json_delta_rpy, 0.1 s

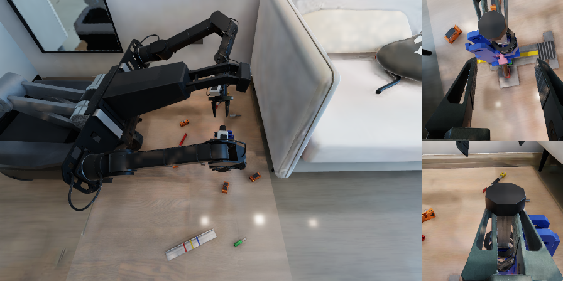R 314 -34 240, 0 100 0, 100 0 0, 14. L 302 27 286, 5 -71 -70, -95 17 -25, 50. Camera 287 -663 980, -2 61 -79, 100 5 1

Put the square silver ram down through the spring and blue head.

{"right": {"position": {"x": -0.2, "y": 0.2, "z": -4.0}, "grip": 0.00}}
